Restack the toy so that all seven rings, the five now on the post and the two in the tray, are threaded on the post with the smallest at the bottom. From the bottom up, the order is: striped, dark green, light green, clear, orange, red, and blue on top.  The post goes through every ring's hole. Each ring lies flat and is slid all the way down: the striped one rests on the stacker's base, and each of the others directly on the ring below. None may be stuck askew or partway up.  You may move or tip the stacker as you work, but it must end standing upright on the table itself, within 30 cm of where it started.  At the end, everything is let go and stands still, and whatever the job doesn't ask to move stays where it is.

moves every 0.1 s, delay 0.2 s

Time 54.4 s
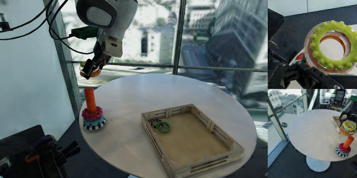C528 R454566403449583523537497593084e412448317

R516504537497480501490
R516506538497477501490
R516518536497479500490
R516529534497483500490
R513529524497489500490
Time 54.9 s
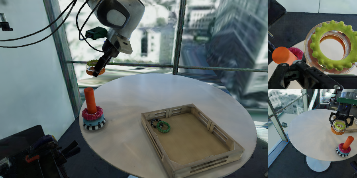C528 R457568415445583509513498599084e422456330

R511534514497493501490
R510536507498495500490
R509536503498497499490
R509540503
R508542503
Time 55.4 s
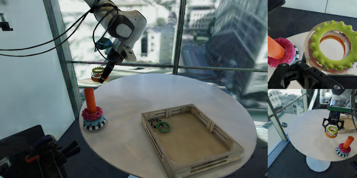C528 R459582422443582502502499600084e430466340

R507540504
R506542504
R505543505
R505541506
R506541506
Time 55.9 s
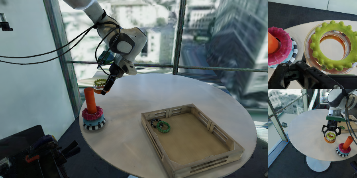C528 R459598421443582501502500600084e434472345

R506538507
R506534508
R506524508
R505519509
R505515509
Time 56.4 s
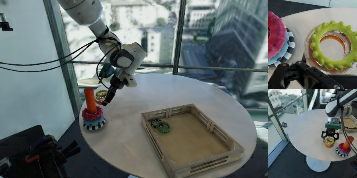C528 R459614420444583500501501600084e438480350

R505512509
R505511508
R505509508
R504508508
R504508508
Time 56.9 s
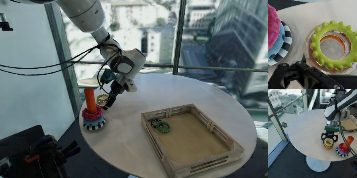C528 R460620421444583500501501600084e440484352

R504508508
R504509508
R504506508
R504503508
R505500508
